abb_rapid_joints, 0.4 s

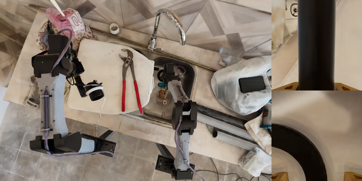R joints 17 159 113 -30 12 38, 523 -100 -148, 29 -12 -95, -38 -93 1, 46. L joints 20 107 109 -80 -10 -19, 356 392 211, 13 24 -96, 65 -75 -10, 27. Camera 258 67 858, 12 3 -99, 26 -97 0
T_ROB_R: MoveAbsJ [17.4,159.4,113.1,-29.5,12.4,37.8], vmax, fine, tool0;
T_ROB_R: g_MoveTo 45.8;
T_ROB_L: MoveAbsJ [20.3,107.0,108.6,-80.0,-10.2,-18.6], vmax, fine, tool0;
T_ROB_L: g_MoveTo 27.1;

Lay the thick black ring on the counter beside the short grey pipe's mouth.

T_ROB_R: MoveAbsJ [17.6,159.5,113.1,-29.5,13.0,37.8], vmax, fine, tool0;
T_ROB_R: g_MoveTo 0.5;
T_ROB_L: g_MoveTo 0.0;
